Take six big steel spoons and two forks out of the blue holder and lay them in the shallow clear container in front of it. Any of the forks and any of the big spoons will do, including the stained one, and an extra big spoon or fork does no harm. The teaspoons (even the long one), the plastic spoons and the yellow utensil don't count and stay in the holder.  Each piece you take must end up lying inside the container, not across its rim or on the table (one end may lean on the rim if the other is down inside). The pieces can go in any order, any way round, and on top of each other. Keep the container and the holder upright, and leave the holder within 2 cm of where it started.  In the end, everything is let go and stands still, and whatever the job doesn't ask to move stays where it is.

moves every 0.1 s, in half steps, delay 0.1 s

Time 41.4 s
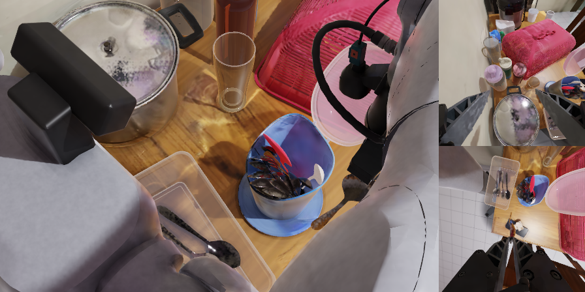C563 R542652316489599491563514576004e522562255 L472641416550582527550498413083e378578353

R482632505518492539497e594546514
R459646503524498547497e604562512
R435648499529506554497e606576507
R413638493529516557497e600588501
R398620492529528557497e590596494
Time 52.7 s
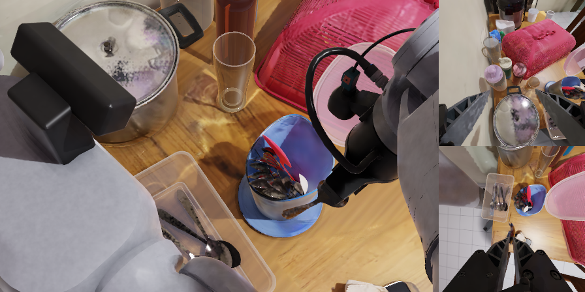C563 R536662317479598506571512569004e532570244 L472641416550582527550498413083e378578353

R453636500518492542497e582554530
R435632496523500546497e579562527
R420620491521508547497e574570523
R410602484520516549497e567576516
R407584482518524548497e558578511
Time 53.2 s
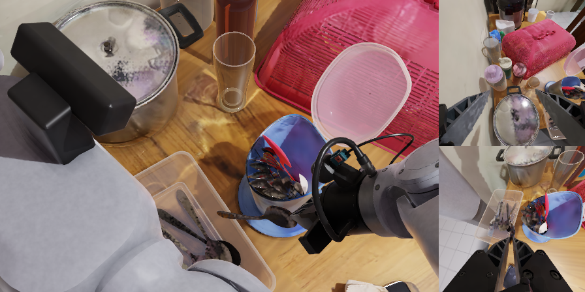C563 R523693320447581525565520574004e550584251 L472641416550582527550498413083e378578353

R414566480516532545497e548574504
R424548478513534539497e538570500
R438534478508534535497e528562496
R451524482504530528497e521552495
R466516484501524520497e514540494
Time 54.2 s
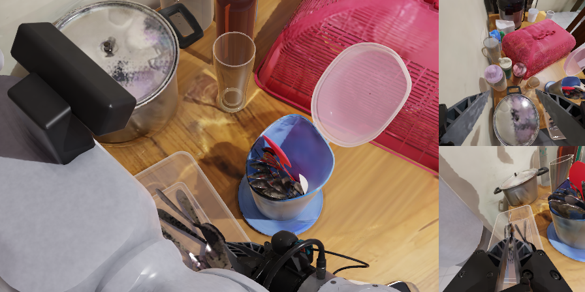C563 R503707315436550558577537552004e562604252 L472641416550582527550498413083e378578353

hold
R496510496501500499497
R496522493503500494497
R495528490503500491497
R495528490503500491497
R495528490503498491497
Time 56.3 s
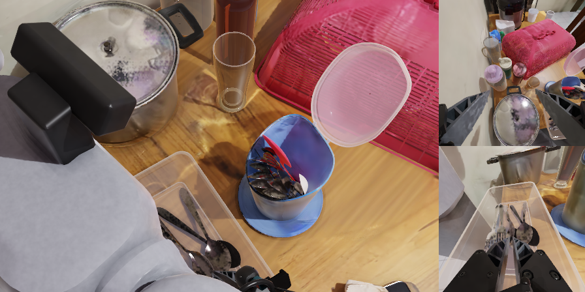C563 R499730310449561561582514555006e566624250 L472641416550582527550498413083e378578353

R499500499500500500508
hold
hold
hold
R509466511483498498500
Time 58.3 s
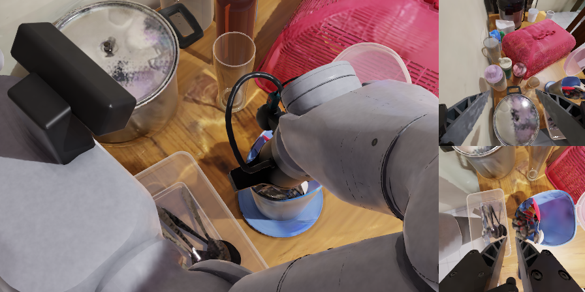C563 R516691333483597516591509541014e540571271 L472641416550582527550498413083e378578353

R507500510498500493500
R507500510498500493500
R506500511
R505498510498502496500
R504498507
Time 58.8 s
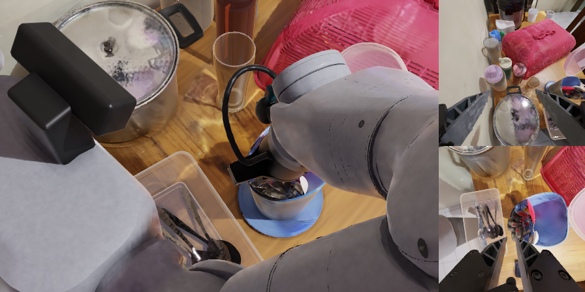C563 R517691335487598515591506540014e538570274 L472641416550582527550498413083e378578353

R504498507500502492500
R504496507498504487500
R503496506497502486500
R504496504498502484500
R504496504498504484500
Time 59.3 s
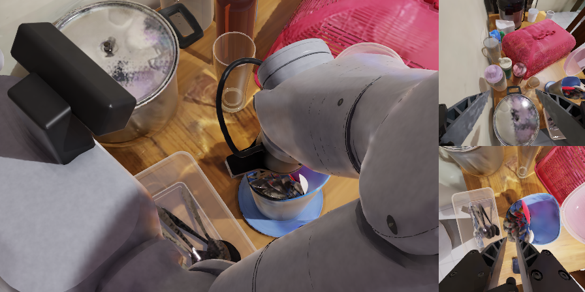C563 R519691336496599514593498537014e534568278 L472641416550582527550498413083e378578353

R501496501498502490500
R503496503497504480500
R504496504496510469500
R504498504495510462500
R506498503495510462500
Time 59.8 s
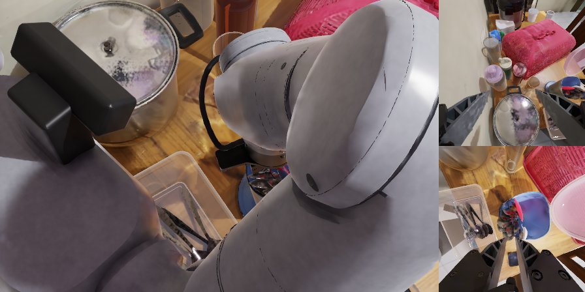C563 R520690337519598510594479528014e523564285 L472641416550582527550498413083e378578353

R503498503498504476500
R502498504500498492500
hold
hold
hold
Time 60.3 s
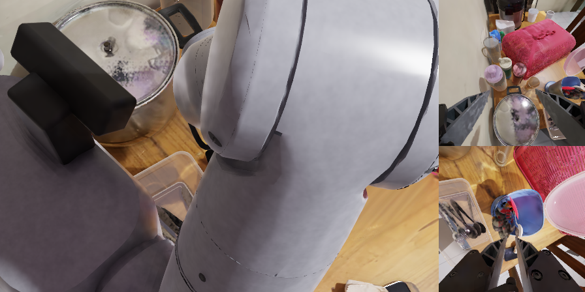C563 R521690337529595509592470527014e514562291 L472641416550582527550498413083e378578353

R502512504500498500500
R504522507500496500500
R507530507
R504520504499498501500
R504520501
R509524503
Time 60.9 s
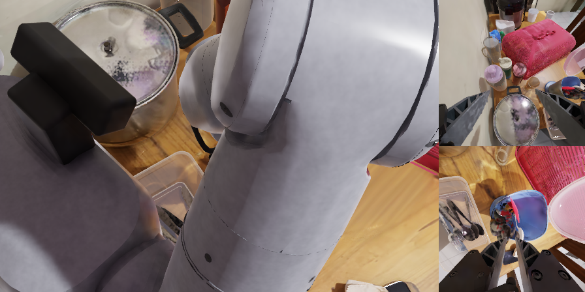C563 R521694339528595509591470529014e515565296 L472641416550582527550498413083e378578353

R510530501
R507522501
R503512500499500499486
R501504501501500499486
hold
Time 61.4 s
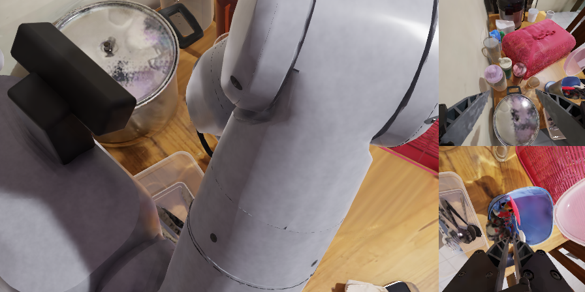C563 R523699339529595509591470529004e517567299 L472641416550582527550498413083e378578353

hold
hold
R498476496497500503497
R496452496495500506497
R496416502496500507497
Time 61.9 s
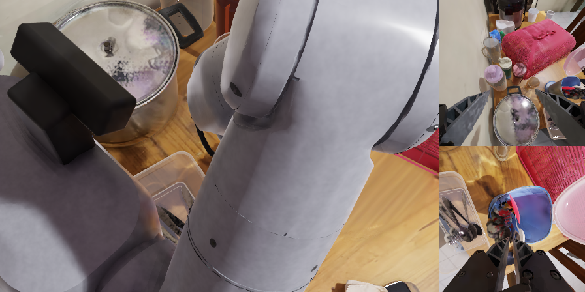C563 R523695338527596506591473530004e517565294 L472641416550582527550498413083e378578353

R495392506497502509497
R496378510502502507497
R496378510503500506497
R495378509503500506497e480484413
R495378509503500506497e468486426
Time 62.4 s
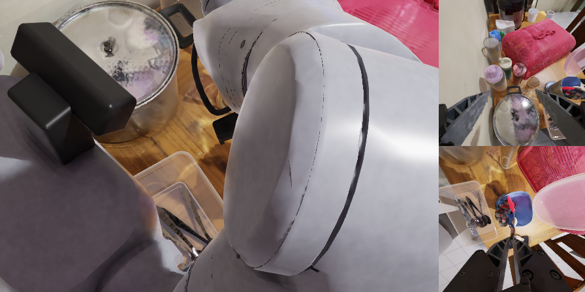C563 R521670336520598501593480531004e517560274 L472641416550582527550498413083e378578353

R518398484500490511497
R534420458498480520497
R543434436494478527497
R545436432492474529497
R549436428491472530497e498514438
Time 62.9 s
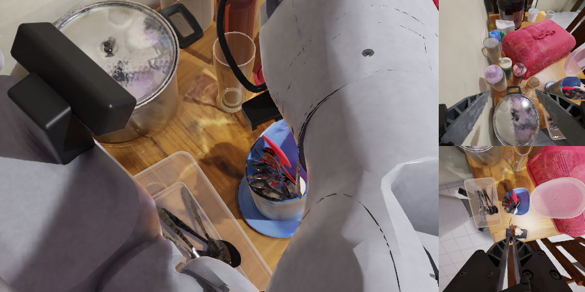C563 R527648326504600497587498549004e520561254 L472641416550582527550498413083e378578353

R554432425491472527497e470500456
R541456456495488509497
R514486491
hold
hold
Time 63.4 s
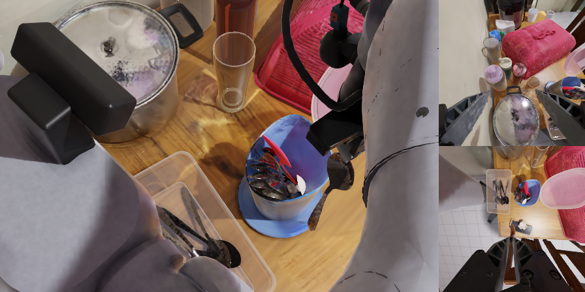C563 R534640316493599493580510559004e521563247 L472641416550582527550498413083e378578353

hold
R504506501501500501497e504502501
R510524501502496507497e517506505
R517550502502490513497e536512509
R518578501505486518497e553518514
R516602501509484525497e563526515
R500622500512486534497e574536518
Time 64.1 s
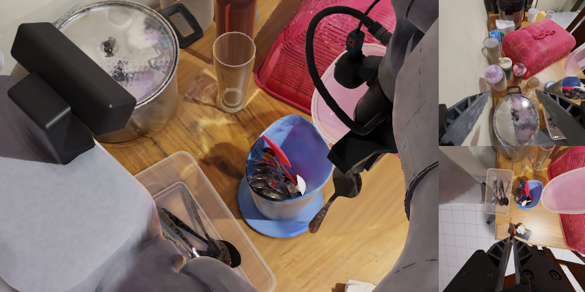C563 R539654317483599497572514568004e529567249 L472641416550582527550498413083e378578353

R483634498515490539497e581546519
R462640497521496545497e581556516
R442634495524502547497e580564512
R425622492524510550497e575570508
R413606493527520550497e568574504
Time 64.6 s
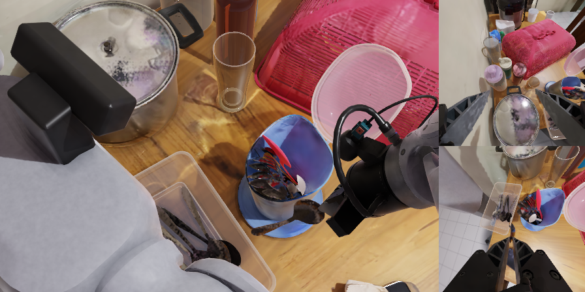C563 R531683319453587514563521575004e545578252 L472641416550582527550498413083e378578353

R412586491526530549497e557574498
R418564491520534546497e548572493
R429548491515538539498e539568490
R442534492512538534498e529560489
R456522491508534529498e521550489
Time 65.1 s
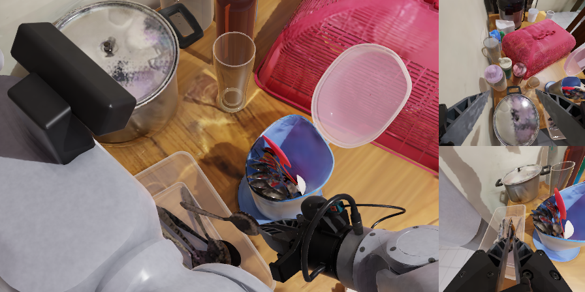C563 R513701319435559548572530562004e558594251 L472641416550582527550498413083e378578353

R471516492505526521498e515538492
R481510493502516513498e508524494
R490504496500506506498e503510497
hold
hold
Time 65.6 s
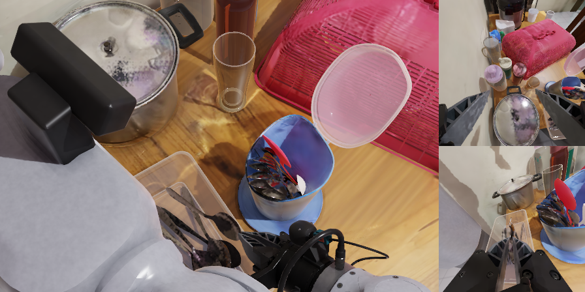C563 R508703318436549560577538551004e561601250 L472641416550582527550498413083e378578353

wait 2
R498512496500500497498
R497524492501500493498
R495526490501500493498
R496526493501500493498
R496526493501498493498
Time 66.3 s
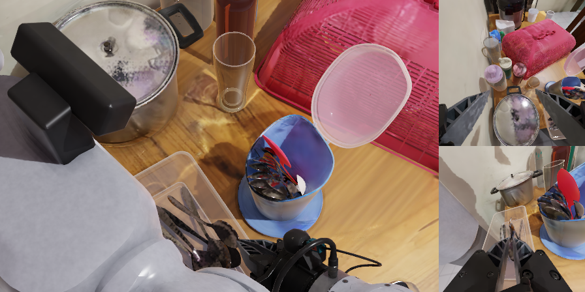C563 R507708316439552560579533552004e562604250 L472641416550582527550498413083e378578353

R496528493501498493498
R500520494
R497520494500500494498
R498526496501500493498
R494530495501500493498
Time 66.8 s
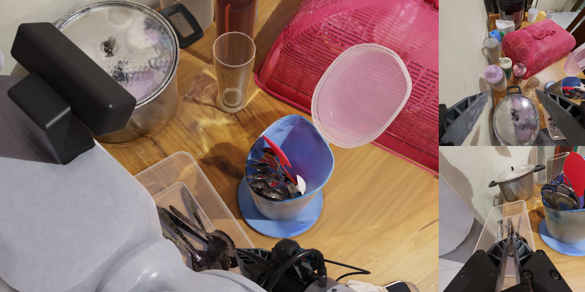C563 R506714314441554560580527553004e563608250 L472641416550582527550498413083e378578353

R496532493501500493498
R496530493501500493498
R497532492500500492498
R497522494
R496522496498500496498
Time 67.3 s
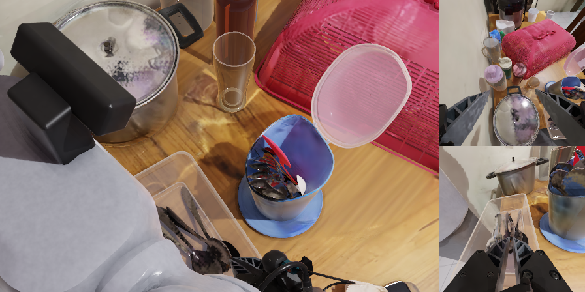C563 R505720313445557561581522554004e564614249 L472641416550582527550498413083e378578353

R497528497501500493498
R496532496501500493498
R494532495500500492498
R494532495500500492498
R493532496500500494498
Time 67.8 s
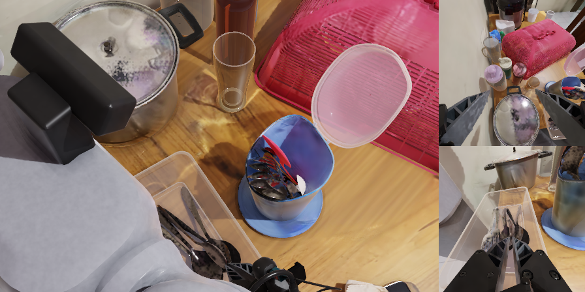C563 R503727313448559561582516554003e565619249 L472641416550582527550498413083e378578353

R496524496
R498512496497500497514
R501504499500498497511
R500500500501498499507
hold
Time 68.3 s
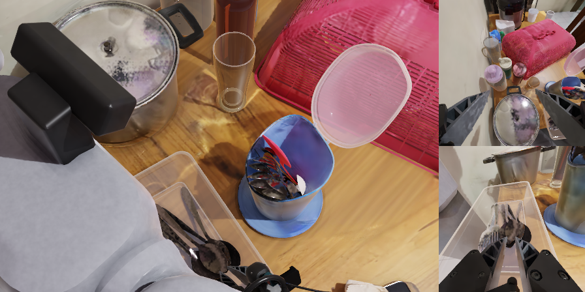C563 R502730312449561561583514555013e565622250 L472641416550582527550498413083e378578353

hold
hold
R513468510487494490500
R523434519473488482500
R529410536475484477500
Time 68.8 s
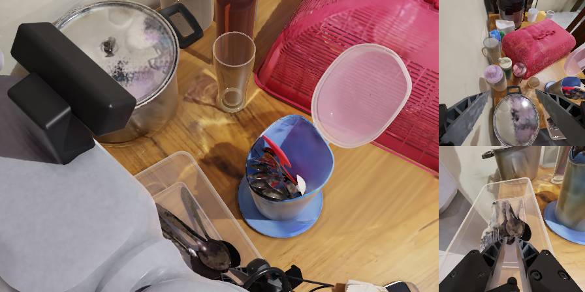C563 R504725312451570552582517555013e563613252 L472641416550582527550498413083e378578353

R529410536478482474500
R525418532478482474500
R525422532477480472500
R521428530478480471500
R518434531481482468500
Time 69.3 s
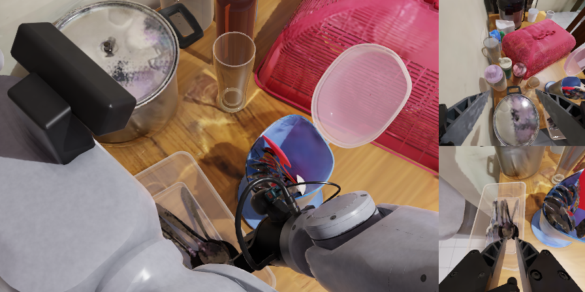C563 R510706319462589527577514562013e553586262 L472641416550582527550498413083e378578353

R514442526482484467500
R509448522483484465500
R506456522489486462500
R508460524492488459500
R506470522495490459500
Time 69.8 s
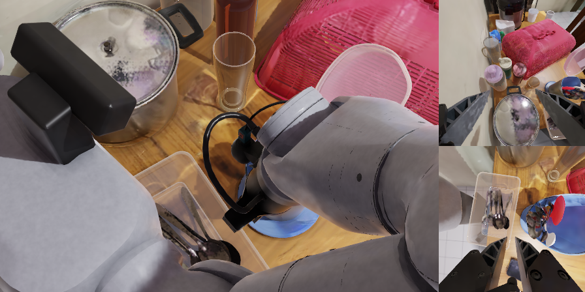C563 R513694325487598512574502568013e539571271 L472641416550582527550498413083e378578353

R506478525497492459500
R506482522500494459500
R509482522503494459500
R509484520503494459500
R508484518503496459500
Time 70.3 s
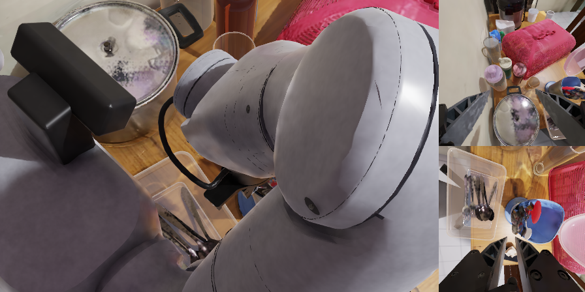C563 R515688331525596512567474570013e522563283 L472641416550582527550498413083e378578353

R505490513502496474500
R502496504500496492500
hold
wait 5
R503512503
R509522505
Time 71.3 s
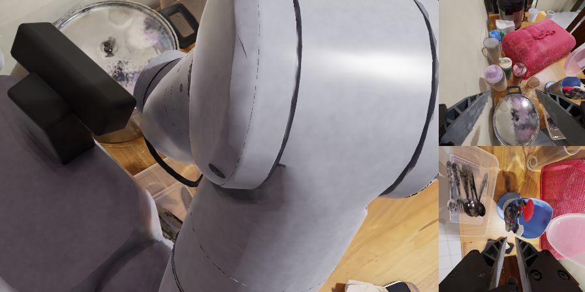C563 R516687333535593513562466571013e512561288 L472641416550582527550498413083e378578353

R510530504
R509532503
R509532503
R509530503499502501500
R507522501
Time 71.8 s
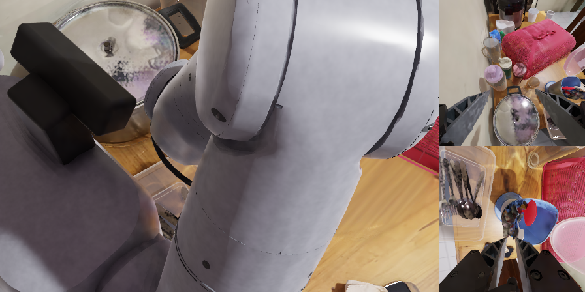C563 R518694335535593514562466571013e513564296 L472641416550582527550498413083e378578353

R508522500
R510526501
R510530501
R508524500
R504512498
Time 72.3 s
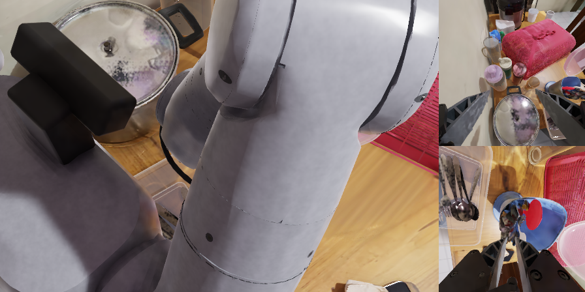C563 R520700336535593513563467570013e514567301 L472641416550582527550498413083e378578353

R504504501
R503502503500500500487
R501502499500502500487
hold
hold
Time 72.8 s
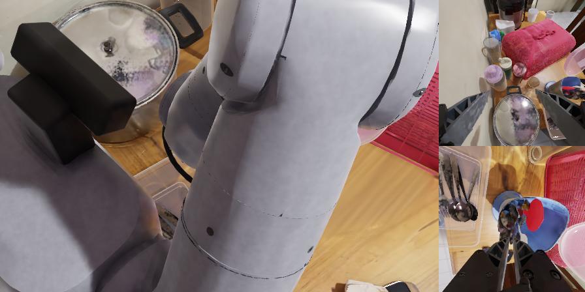C563 R521700336535593513563467570004e515568302 L472641416550582527550498413083e378578353

hold
R504476493500498506497
R508452488500496511497
R515416487505498513497
R518394484508498515497
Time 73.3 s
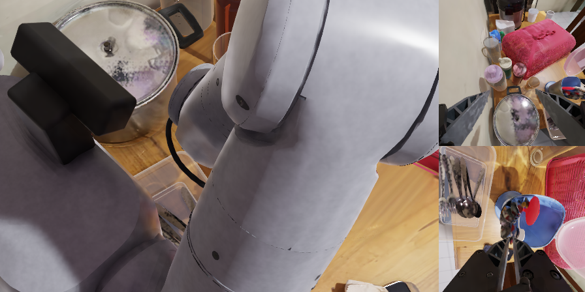C563 R521694334529595513563471572004e517565292 L472641416550582527550498413083e378578353

R519384485506498514497
R521382487506500511497
R521380489507500510498
R522378488505500510498
R522378488504502507498
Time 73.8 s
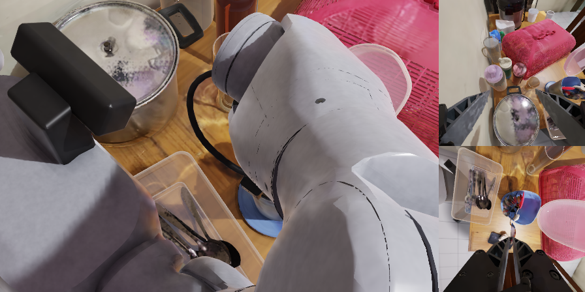C563 R525668327517598512564480574004e519561256 L472641416550582527550498413083e378578353

R521378489506502505498
R526408478496498510498
R536438468486494512498
R538454459478492515498
R536458459472492518498
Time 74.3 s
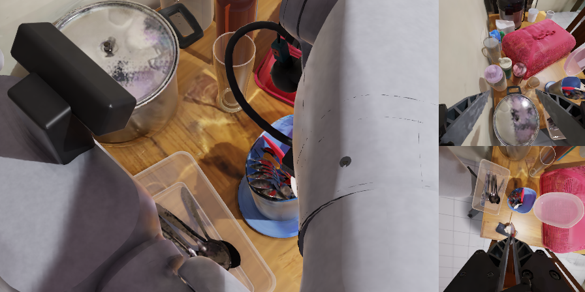C563 R531645319507600504562493578003e516563242 L472641416550582527550498413083e378578353

R522478480482496510498
R510494498e493494513
hold
hold
hold
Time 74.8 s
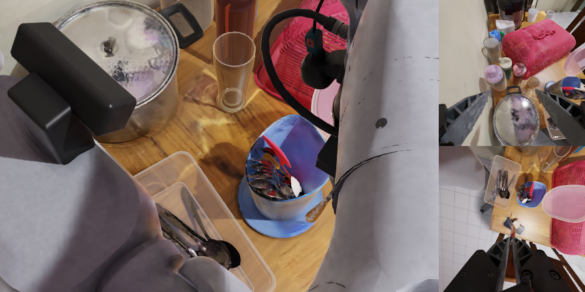C563 R535641315501600493560505580003e516562246 L472641416550582527550498413083e378578353

hold
R503508503503500503498e506502500
R509534508505496510498e524506506
R513572510505490521498e553514517
R506608508508488535498e577526523
R492636506513492545498e594538525
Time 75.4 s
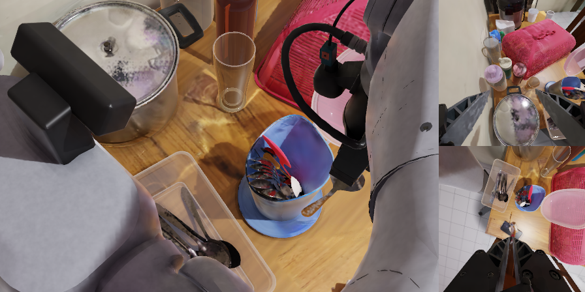C563 R538653318489599500554506584003e525566248 L472641416550582527550498413083e378578353

R469656501517498555498e604554527
R442662495522506562498e608570525
R416652487523518566498e604582518
R400634480522528567498e594592511
R396610476519538565498e581596505
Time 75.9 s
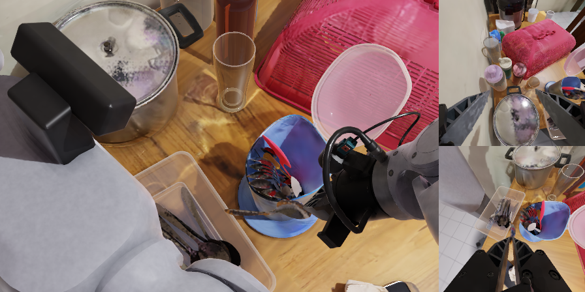C563 R524690320444579526556513582003e548581252 L472641416550582527550498413083e378578353

R403584472513546559498e565594495
R416562470507548551498e548586490
R434544474503546541498e535572486
R453528477498536531498e522556488
R471516484498522520498e511534491
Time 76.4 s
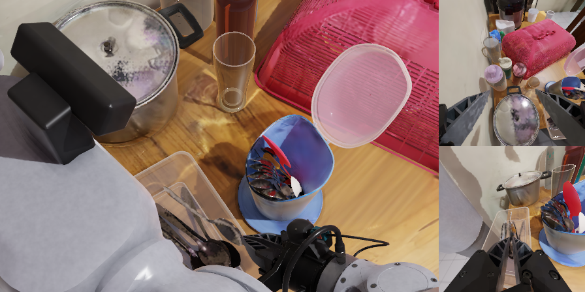C563 R507704315435551557575533557003e560599251 L472641416550582527550498413083e378578353

R486506492500510508498e504516496
R493500496
R494498497
R496498499
hold
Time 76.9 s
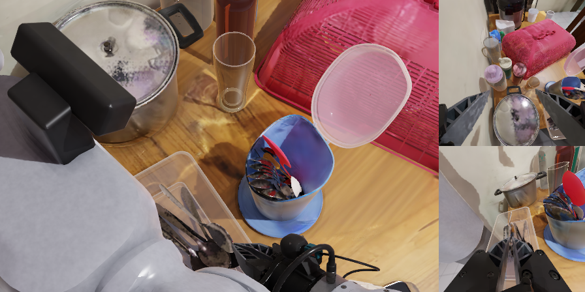C563 R505705314436549559577535554003e561603251 L472641416550582527550498413083e378578353

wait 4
R498512496500498497498
R497524494501498493498
R497530494500500492498
R496530493500500492498
R496530493500498492498
R497526492500498494498
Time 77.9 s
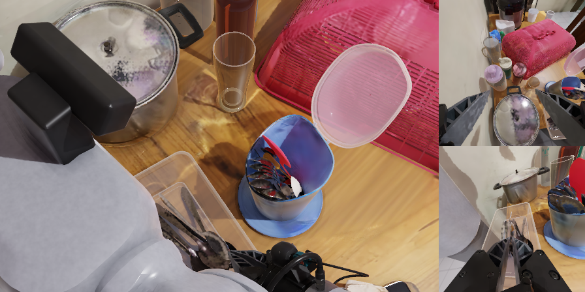C563 R504711313438552559578530555003e562606250 L472641416550582527550498413083e378578353

R497526494500500494498
R496530496501500493498
R494530495501500493498
R496532493500500492498
R494532495500500492498
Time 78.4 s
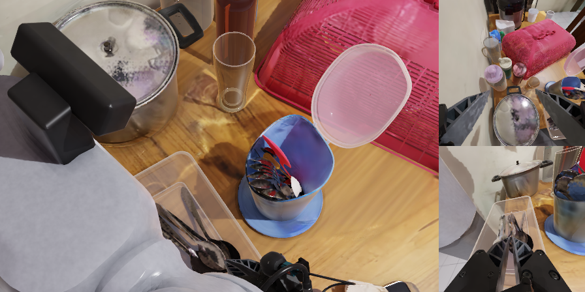C563 R503718311441555559579524556003e564612249 L472641416550582527550498413083e378578353

R496526496500500494498
R496528496500500494498
R496532496500498492498
R493532496500500492498
R493532496498500493498
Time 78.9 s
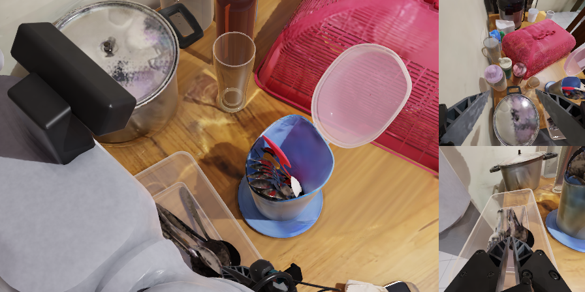C563 R501725311446559560581517557003e565618249 L472641416550582527550498413083e378578353

R493532496500500494498
R494528497500498494498
R496518496498500496514
R498510496499500499515
R500504497499500499511
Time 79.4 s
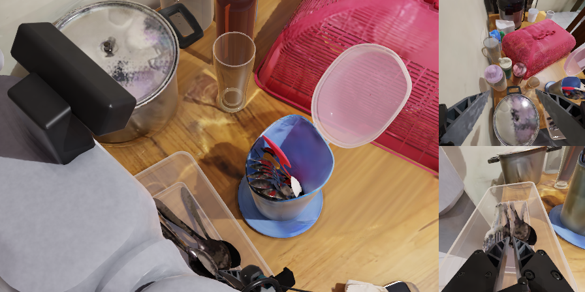C563 R500730310447561560581514557014e565623250 L472641416550582527550498413083e378578353

hold
hold
hold
hold
R514462497497498503500
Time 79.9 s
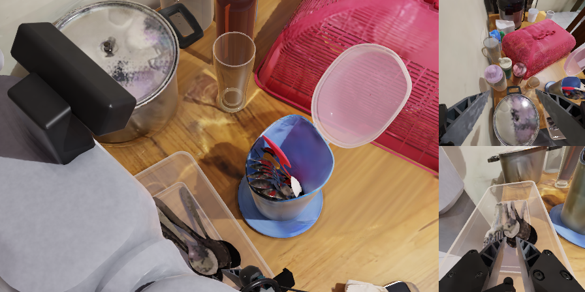C563 R500730310448561560581514557016e565619250 L472641416550582527550498413083e378578353

R528420493496496507500
R541398503497498506500
R544398506497498503500
R542400502497496503534
R544402497497494503534
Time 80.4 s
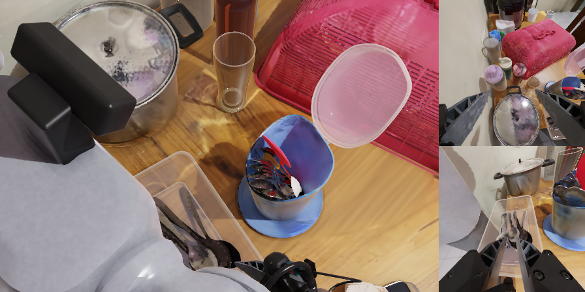C563 R506707308441559555578525558029e560599250 L472641416550582527550498413083e378578353

R530442498499496499521
R516482501
hold
hold
hold
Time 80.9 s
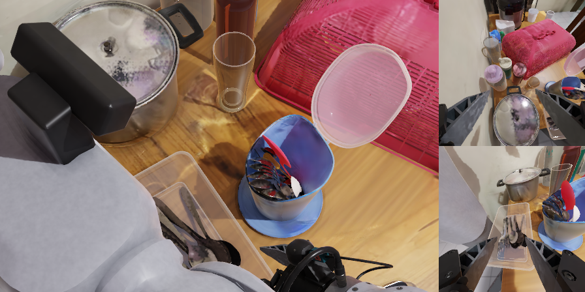C563 R510700308440560553577524559049e554587253 L472641416550582527550498413083e378578353

hold
hold
hold
hold
hold
